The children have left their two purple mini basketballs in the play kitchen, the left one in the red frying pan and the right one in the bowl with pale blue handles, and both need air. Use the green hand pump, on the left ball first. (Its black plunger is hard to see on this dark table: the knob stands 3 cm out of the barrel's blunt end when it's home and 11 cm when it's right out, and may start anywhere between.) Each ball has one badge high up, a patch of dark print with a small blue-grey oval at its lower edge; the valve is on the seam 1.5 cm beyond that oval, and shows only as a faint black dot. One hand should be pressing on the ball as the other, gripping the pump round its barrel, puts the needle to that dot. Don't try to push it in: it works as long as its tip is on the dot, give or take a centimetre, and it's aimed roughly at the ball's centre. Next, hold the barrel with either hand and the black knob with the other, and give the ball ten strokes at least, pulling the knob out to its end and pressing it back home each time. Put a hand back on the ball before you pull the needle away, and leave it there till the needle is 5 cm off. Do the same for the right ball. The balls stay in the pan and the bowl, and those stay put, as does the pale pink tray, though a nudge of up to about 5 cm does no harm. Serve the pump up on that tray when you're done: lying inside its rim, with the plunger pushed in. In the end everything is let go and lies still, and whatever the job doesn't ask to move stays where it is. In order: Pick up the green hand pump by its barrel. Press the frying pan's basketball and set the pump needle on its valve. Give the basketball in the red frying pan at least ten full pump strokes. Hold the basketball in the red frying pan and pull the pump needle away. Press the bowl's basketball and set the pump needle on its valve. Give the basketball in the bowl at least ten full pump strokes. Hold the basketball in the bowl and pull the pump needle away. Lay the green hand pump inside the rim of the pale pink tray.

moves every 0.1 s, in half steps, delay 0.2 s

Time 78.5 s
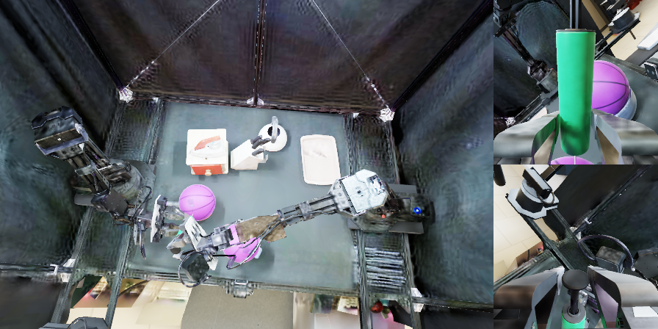C567 R452693270412544482543559432025 L462717290598510481521435573024

R504532534497504492490 L500498502
R504528530497506492490
R504526526497506492490
R504524524498506494490
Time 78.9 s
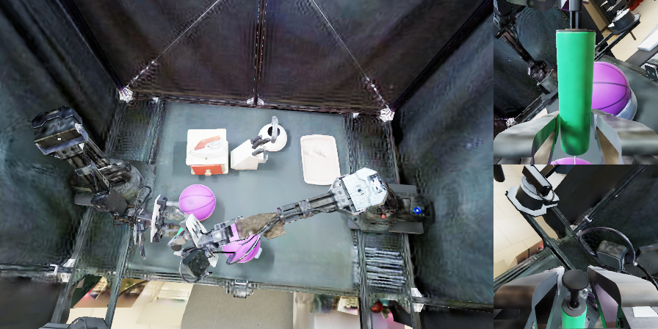C567 R452695272412544481543558431025 L462716290598510481521435573024

R506524524497506492490
R506522524497506492490
R503518520498504494490 L500502504
R503512512 L500504504
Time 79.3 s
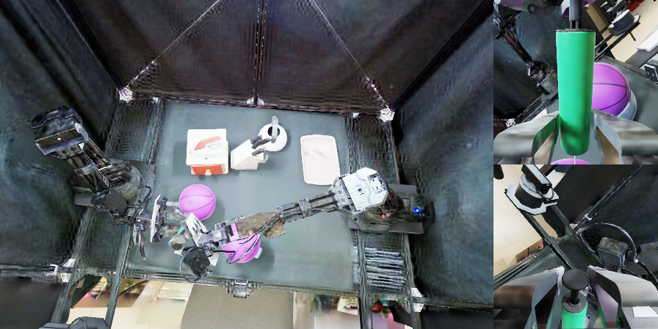C567 R452696274412545483543558431025 L462716290598509481521436574024

R501508508
R500508504
R500508504
R500508504
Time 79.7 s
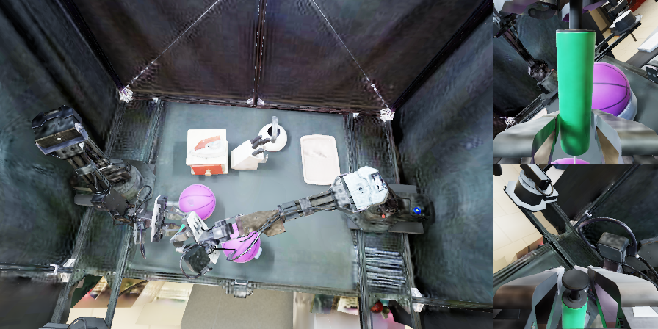C567 R453697274412545483543557430025 L462716291598509481520436574024

R500504502 L498504504
R500500496 L497506508
R498500496500502498514 L498504504
R498500494500500500514 L498504500
R497496492500500500512
R495492490 L498504500
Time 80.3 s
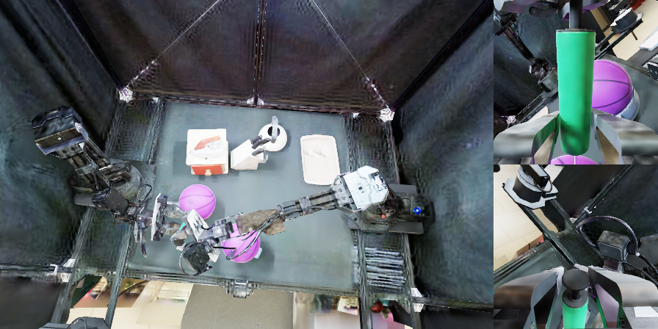C567 R453698276413547484543556429036 L462716292598509482520436574024

R495492490 L498506500
R495490488500496506500 L498506500
R495490490 L498506498
R518482493502498504510 L498506500
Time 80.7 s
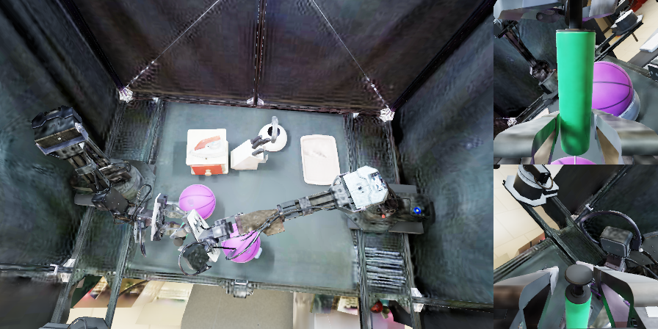C567 R453698276413547484543556429037 L462716292598509481520436574024

R540474499502498502510 L498504500
R561470514495504492506 L498500500
R570466527487510485500
R559488546482518475500
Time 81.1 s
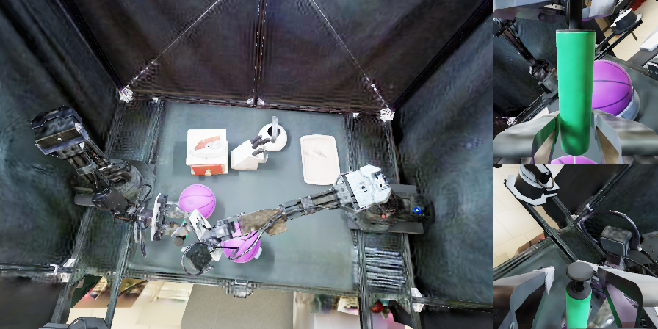C567 R457697277414548485544556429047 L462717292598509482520436574024

R544508561482520471500
R529526578482522469500 L500496498
R520532587482524469500
R514518561487516481500
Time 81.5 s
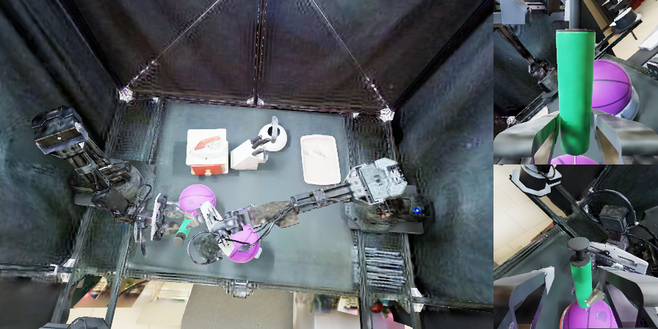C567 R464698282420559487545543421047 L462717292598510481520436574024

R506518558487516483485
R502526558487518479485
R501526550489514483491
R496534560489516481500
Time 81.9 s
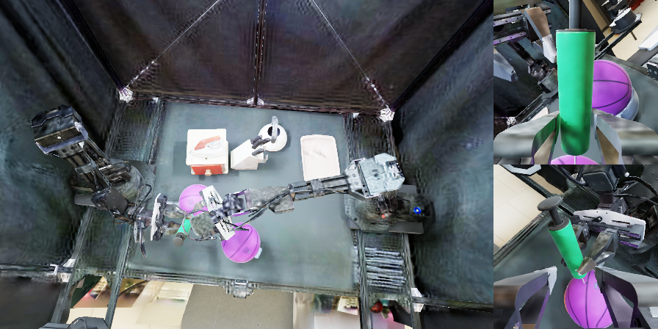C567 R466703294429570490540528413033 L462717292598510481521436574024

R492540565486518477500
R493534551489514481500
R490536557489516481500
R486536557487520479500
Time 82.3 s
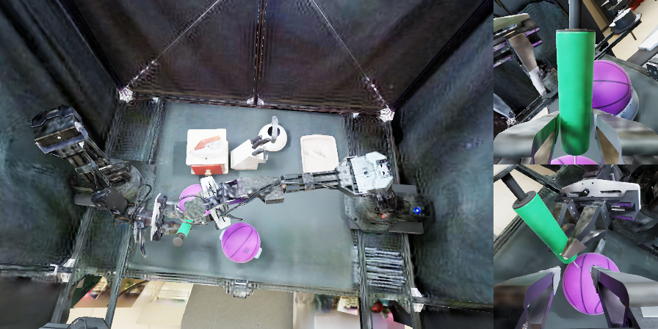C567 R466709302436576491535519408033 L462716292598510481521436574024

R489532545489516483500
R487528543491514483500
R485526539491514483500
R488518529493510486500
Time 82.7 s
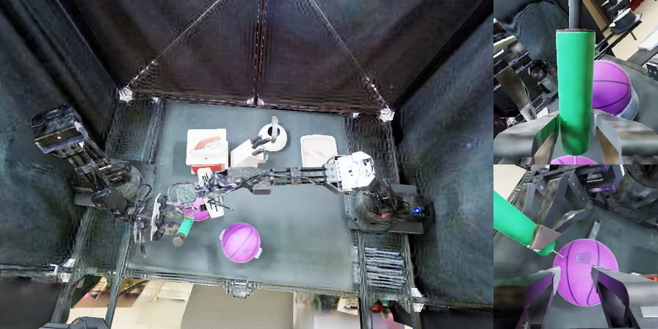C567 R463715311445583492526508404033 L462716292598510481521436574024

R491518523493508490500
R489516521493506492500
R493522515496504496500
R497522510
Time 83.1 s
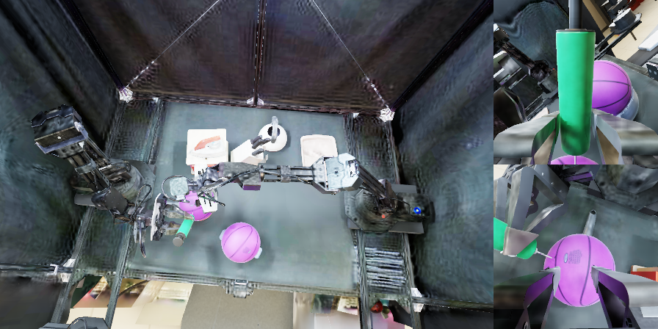C567 R461720315451587491522502402033 L462716292598510481521436574024

R498514506
R503516508
R505520508
R504520506
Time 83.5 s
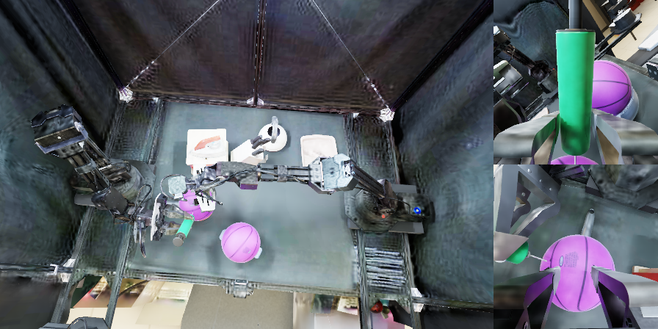C567 R460721315450586491521502402033 L462716292598510481521436574024

R504520506
R504520506
R504520506
R504520506
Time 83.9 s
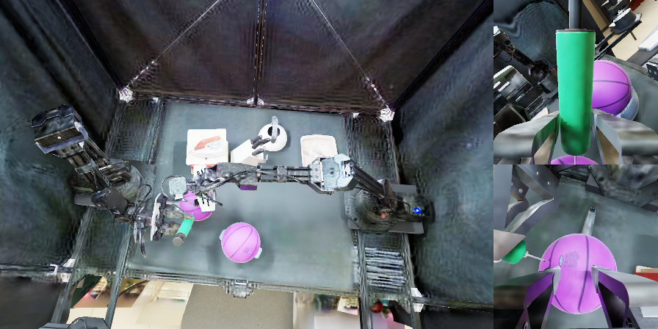C567 R460724315450586491520502402033 L462716292598510481521436574024

R505516508
R505512508
R504510506
R504508506
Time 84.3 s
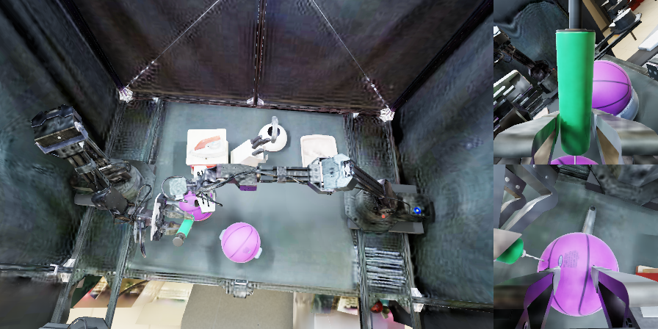C567 R460725315450586491520501402033 L462716292598510481521436574024

R504508506
R504508506
R504508506
R504508506
R506508506
R504506506
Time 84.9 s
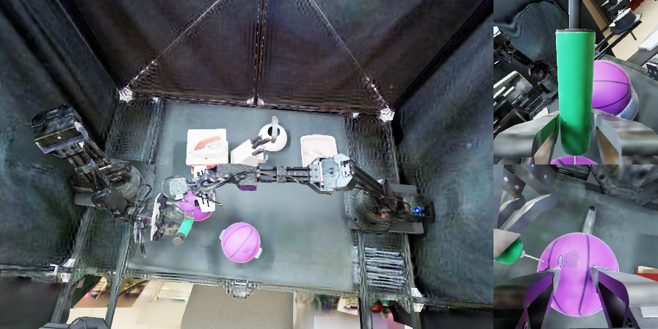C567 R460725315450586491520501402033 L462716292598510481521436574024

R504506506 L498490494
R504506506 L495480486
R504506506 L495476482
R504506506 L493476480
